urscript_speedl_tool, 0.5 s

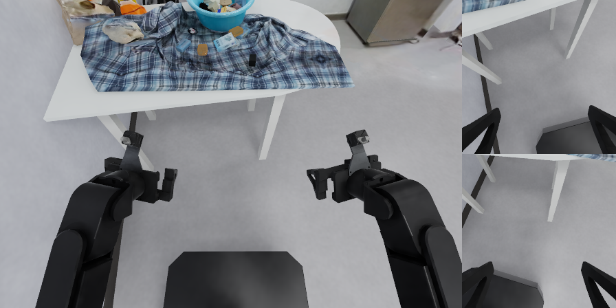R 237 443 214, -19 71 68, 96 0 27, 99. L -181 442 212, 15 71 69, 98 0 -21, 100. Base. Camera 568, 0 87 50, 100 0 0

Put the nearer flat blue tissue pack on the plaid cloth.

speedl(in_tool([0.000, 0.000, 0.000, 0.00, 0.00, 0.00]), a=5) # right
rq_move(2) # right
speedl(in_tool([0.000, 0.000, 0.000, 0.00, 0.00, 0.00]), a=5) # left
rq_move(2) # left
set_base([0.049, 0.000, 0.000])
